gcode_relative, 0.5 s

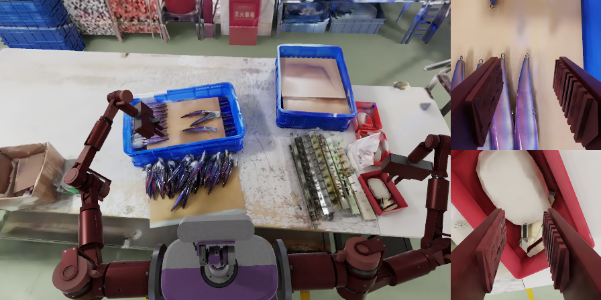R 412 -769 122, 0 -1 -100, -33 -94 1, 24. L 722 290 152, 8 -47 -88, -99 -16 0, 33. Camera -144 -26 1221, 57 0 -82, -3 -100 -2

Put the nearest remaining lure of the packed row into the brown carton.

T1 G91 G1 X0.0 Y0.0 Z0.0 A0.0 B0.0 C0.0 S23.7
T2 G91 G1 X-3.5 Y0.8 Z-17.5 A0.0 B0.2 C-1.0 S31.7
